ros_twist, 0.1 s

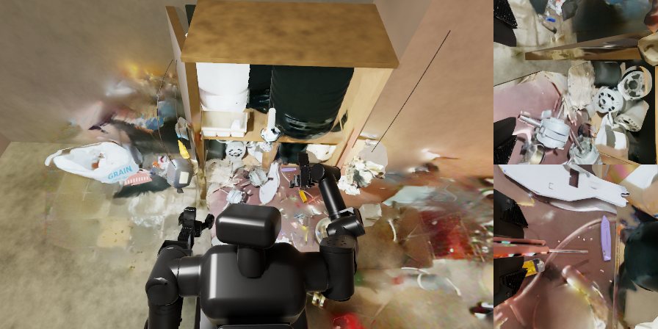R 547 -271 108, 34 -1 -94, -2 -100 0, 23. L 376 228 181, 80 -11 -58, -15 -99 -2, 82. Camera -154 16 1389, 55 -1 -83, -3 -100 0

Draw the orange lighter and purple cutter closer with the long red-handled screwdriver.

right_twist: {linear: {x: 0.086, y: 0.033, z: -0.022}, angular: {x: -0.02, y: -0.02, z: 0.02}}
right_gripper: {position: 0.000}
left_twist: {linear: {x: 0.000, y: 0.000, z: 0.000}, angular: {x: 0.00, y: 0.00, z: 0.00}}
left_gripper: {position: 0.082}
